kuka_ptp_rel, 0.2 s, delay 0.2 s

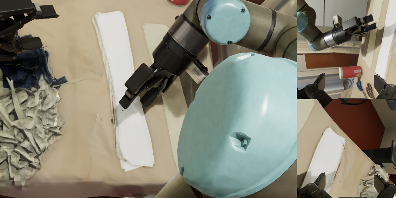R joints 71 -84 122 -88 -72 -55, 324 -181 89, -48 49 -73, -33 67 67, 88. L joints 57 -73 140 -229 -126 -79, 416 -2 233, 32 -91 -27, -9 25 -96, 87. Camera 3 2 858, 39 -25 -89, -10 -97 23

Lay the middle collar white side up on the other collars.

R: PTP_REL {A1 -0.29, A2 -3.51, A3 2.49, A4 -9.08, A5 -4.69, A6 7.05}
L: GRIP(87.6)
